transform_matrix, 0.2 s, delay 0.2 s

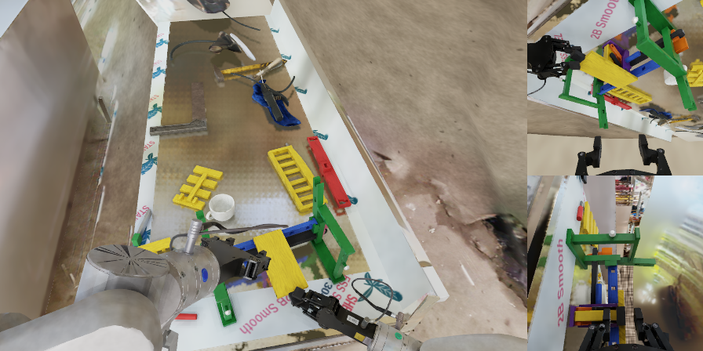R 362 -35 86, 61 79 0, 0 0 100, 29. L 378 63 255, 55 -41 -73, 56 83 -4, 47. Camera 121 71 694, 68 -10 -73, -15 -99 0
right matrix: -0.795 0.004 0.607 0.362 0.607 0.003 0.795 -0.035 0.001 1.000 -0.005 0.086; gripper: 0.029
left matrix: -0.622 0.557 0.551 0.378 0.383 0.830 -0.406 0.063 -0.683 -0.042 -0.729 0.255; gripper: 0.047

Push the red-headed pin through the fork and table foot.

right matrix: -0.797 0.002 0.604 0.351 0.604 0.003 0.797 -0.049 0.000 1.000 -0.004 0.087
left matrix: -0.601 0.614 0.511 0.379 0.452 0.789 -0.416 0.069 -0.659 -0.019 -0.752 0.257; gripper: 0.020
